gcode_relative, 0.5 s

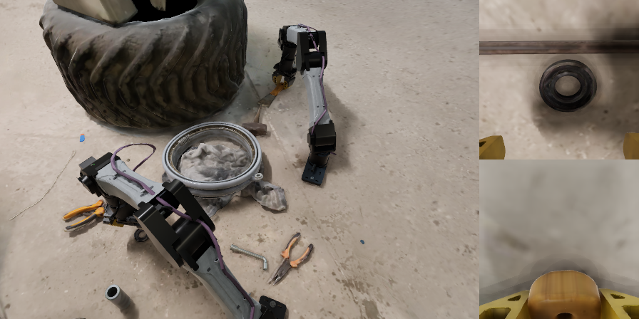R 254 -695 14, 5 12 -99, -96 29 -1, 35. L 423 180 71, 0 1 -100, -97 -25 0, 67. Camera 8 420 799, 25 -60 -76, -92 -38 0

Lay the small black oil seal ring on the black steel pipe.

T1 G91 G1 X-0.1 Y0.1 Z3.0 A-0.2 B-0.2 C0.0 S0.0
T2 G91 G1 X0.2 Y0.1 Z-1.5 A0.3 B0.2 C-0.3 S67.9
